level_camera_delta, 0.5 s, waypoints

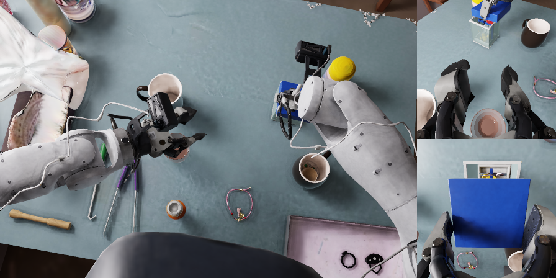R 203 910 305, -4 94 34, 98 11 -18, 91. L -28 851 233, 88 31 36, 38 -1 -93, 38. Camera 1039, 0 97 23, 100 0 0

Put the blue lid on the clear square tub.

R510520525493501511460 L500500500500500500501
